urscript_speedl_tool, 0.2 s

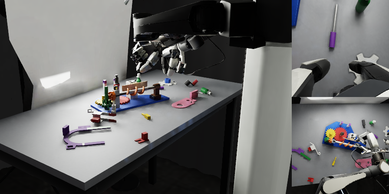R 111 413 1674, -29 95 -9, -34 -1 94, 32, tips -12 -101 80, -12 -43 86, -23 -74 14, -41 -74 7, -58 -73 -5. L -24 348 1451, -30 89 -35, -64 8 77, 7, tips 14 -88 75, 14 -54 74, 18 -72 14, 35 -73 4, 53 -71 -3. Camera 492, 0 31 95, 100 0 0

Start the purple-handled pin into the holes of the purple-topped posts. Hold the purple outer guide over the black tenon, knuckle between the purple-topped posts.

speedl(in_tool([0.028, -0.021, 0.030, -0.07, -0.26, 0.26]), a=5) # right
rq_move(156) # right
set_thumb([0.000, 0.000, 0.000]) # right
set_index([0.000, 0.000, 0.000]) # right
set_middle([0.000, 0.000, 0.000]) # right
set_ring([0.000, 0.000, 0.000]) # right
set_little([0.000, 0.000, 0.000]) # right
speedl(in_tool([0.119, -0.042, 0.074, 0.08, -0.21, -0.13]), a=5) # left
rq_move(210) # left
set_thumb([-0.001, -0.005, 0.002]) # left
set_index([0.000, 0.005, 0.002]) # left
set_middle([0.000, 0.000, 0.000]) # left
set_ring([0.000, 0.000, 0.000]) # left
set_little([0.000, 0.000, 0.000]) # left
